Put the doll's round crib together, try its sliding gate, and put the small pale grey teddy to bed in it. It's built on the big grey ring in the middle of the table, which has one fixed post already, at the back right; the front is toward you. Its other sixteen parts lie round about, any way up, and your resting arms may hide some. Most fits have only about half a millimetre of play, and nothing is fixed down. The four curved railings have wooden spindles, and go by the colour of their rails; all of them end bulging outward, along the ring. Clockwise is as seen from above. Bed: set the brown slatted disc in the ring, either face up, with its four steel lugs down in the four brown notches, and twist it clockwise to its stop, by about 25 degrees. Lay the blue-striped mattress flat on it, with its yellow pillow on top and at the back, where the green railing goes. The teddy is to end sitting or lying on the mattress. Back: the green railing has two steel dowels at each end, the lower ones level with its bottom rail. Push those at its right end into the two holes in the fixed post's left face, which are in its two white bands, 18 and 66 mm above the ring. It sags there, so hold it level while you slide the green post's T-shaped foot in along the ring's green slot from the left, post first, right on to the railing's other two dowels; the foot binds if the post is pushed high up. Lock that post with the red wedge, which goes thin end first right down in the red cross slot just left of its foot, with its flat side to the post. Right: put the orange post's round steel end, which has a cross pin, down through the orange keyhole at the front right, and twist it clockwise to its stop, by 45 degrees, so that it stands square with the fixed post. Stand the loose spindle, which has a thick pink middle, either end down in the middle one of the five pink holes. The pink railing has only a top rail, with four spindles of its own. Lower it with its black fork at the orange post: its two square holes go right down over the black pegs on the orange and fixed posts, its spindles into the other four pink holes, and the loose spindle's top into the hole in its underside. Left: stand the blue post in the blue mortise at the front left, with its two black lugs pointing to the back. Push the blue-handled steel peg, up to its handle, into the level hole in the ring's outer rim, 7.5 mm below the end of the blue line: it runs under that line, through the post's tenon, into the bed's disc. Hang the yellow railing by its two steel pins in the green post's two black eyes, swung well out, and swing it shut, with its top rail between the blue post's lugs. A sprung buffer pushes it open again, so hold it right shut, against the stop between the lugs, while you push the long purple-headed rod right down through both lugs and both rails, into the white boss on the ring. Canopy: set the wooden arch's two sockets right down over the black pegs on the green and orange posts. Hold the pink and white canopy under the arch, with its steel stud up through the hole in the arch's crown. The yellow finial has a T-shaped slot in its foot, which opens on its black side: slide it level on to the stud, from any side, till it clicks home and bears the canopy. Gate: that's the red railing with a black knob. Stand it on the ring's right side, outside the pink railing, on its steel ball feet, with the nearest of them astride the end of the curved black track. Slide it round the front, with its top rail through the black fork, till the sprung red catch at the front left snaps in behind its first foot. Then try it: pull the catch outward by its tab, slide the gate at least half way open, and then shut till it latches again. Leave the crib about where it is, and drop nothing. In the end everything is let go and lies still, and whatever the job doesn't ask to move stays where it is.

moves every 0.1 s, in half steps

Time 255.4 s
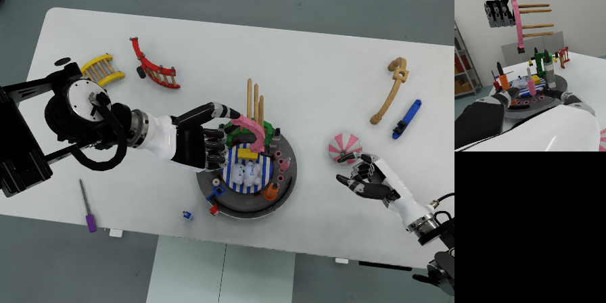C573 R555669291404492528526520595030e614623199 L498629301588501548509598483019e411570257

L483524470461478508490e507476487
L483522468463478508490e507478487
L483518468465480507490e507480487
L485516467467482507490e507480489
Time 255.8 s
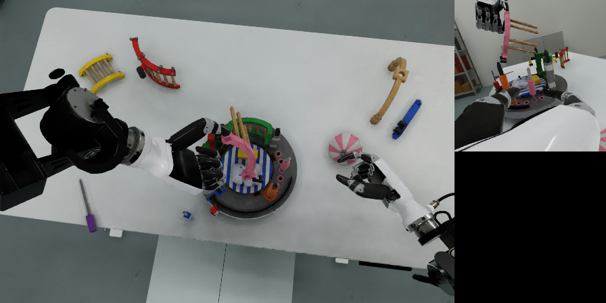C573 R555669291404492528526520595030e614623199 L494634295578520559509590457019e412566255

L487512469468484505490e505484489
L489510471474486505490e505486491
L489508475478488504490e503488492
L492506481482492504490e503490494
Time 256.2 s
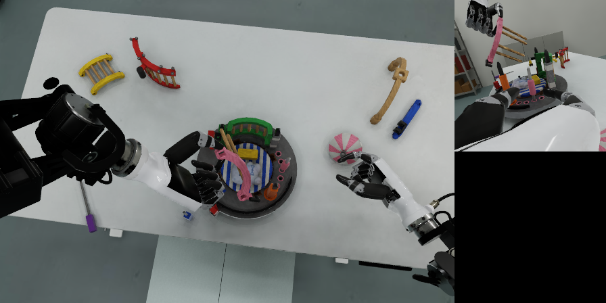C573 R555669291404492528526520595030e614623199 L492636291571534561511581442019e413564253

L495504486488494501490e504492496
L497502490492496501490e502496496
L499500494e500498498
hold
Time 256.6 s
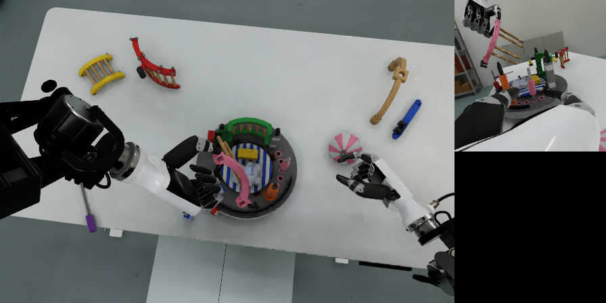C573 R555669291404492528526520595030e614623199 L491637289570537561512578438019e413563253

hold
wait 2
R496500500500498498500e500498502
R488496501504494496500e501496508
R474490501509488489500e501494514
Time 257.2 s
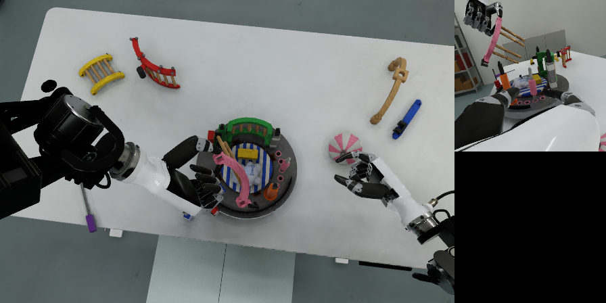C573 R554669290403494525523518596030e614623201 L491637289570538561512578438019e413563253

R464482502514482483500e502490520
R454476501518478478500e503486526
R448474501524474474500e501482532
R444470499527470471500e500478536
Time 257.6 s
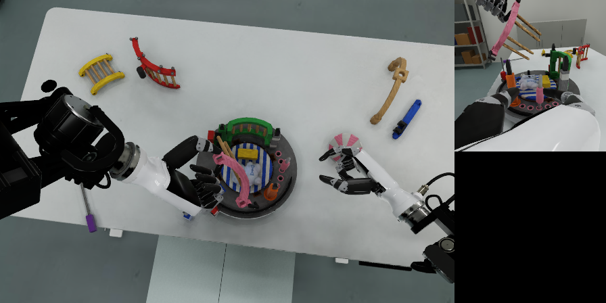C573 R543665290401508508508501600030e614620206 L491637289570538561512578438019e413563253

R441466498533468467500e500472538
R443464496538466462500e500466538
R447462495542466462500e498462538
R451460495546466459500e496456537
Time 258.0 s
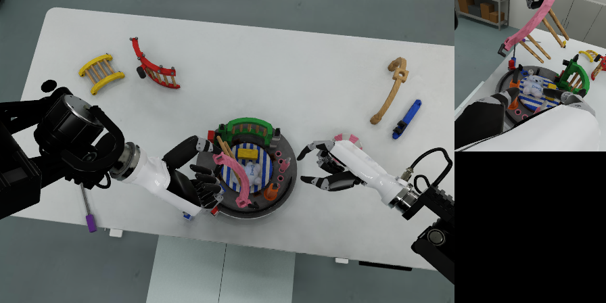C573 R532659287407535490481476595030e614613213 L491637289570538561512578438019e413563253

R455460492548464459500e495452535
R461458492552464459500e493448531
R467460491554466459500e493444527
R473458489554466460500e492442521
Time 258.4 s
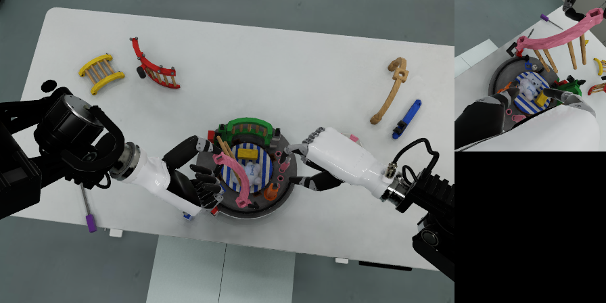C573 R524653283426566487448455572030e613603219 L491637289570538561512578438019e413563253

R477458488555466462500e489442515
R483460490555466464500e489442509
R487460487553468467500e488444505
R491462487551470469500e490446499
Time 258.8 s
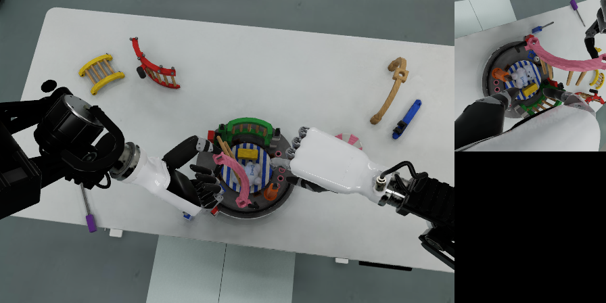C573 R521647280447585501422451538030e611592221 L491637289570538561512578438019e413563253

R493464487547470471500e489450495
R495468486544472474500e489456493
R497472486538476476500e491460489
R497476488532480479500e491466489
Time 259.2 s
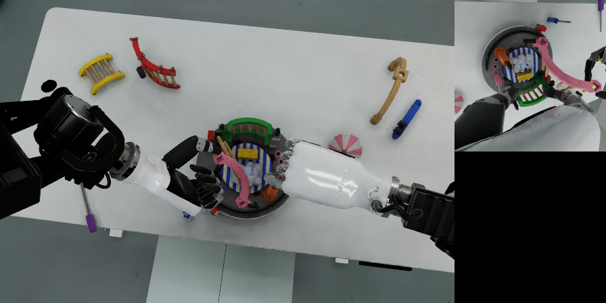C573 R520643276462591518409460508030e609583219 L491637289570538561512578438019e413563253

R499478490528482483500e493470489
R499482490523484488500e495476488
R501488494517490490500e495484492
R500492496510494495500e497490494
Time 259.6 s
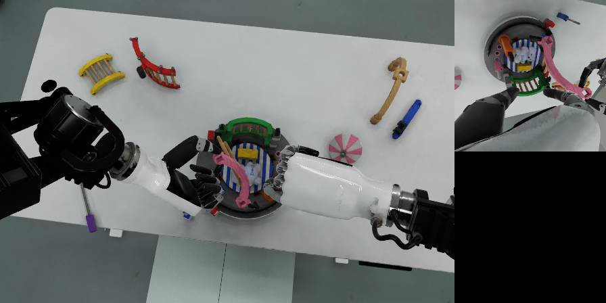C573 R521641275468591527405468494030e608579218 L491637289570538561512578438019e413563253

R500496498e500496498
hold
hold
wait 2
R496508502e497498508
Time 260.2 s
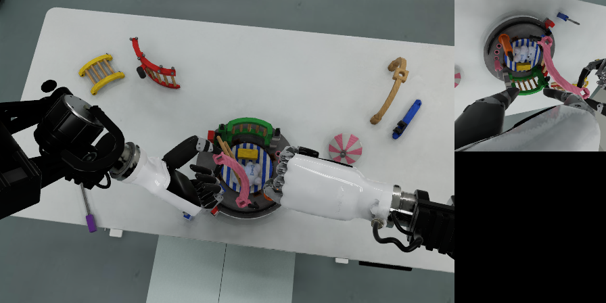C573 R521640275468590528405468493030e607579218 L491637289570538561512578438019e413563253

R482528502502500496500e487498527
R462552498503498494500e477500552
R446566487503496494500e467506570
R442564478502492498500e463510572
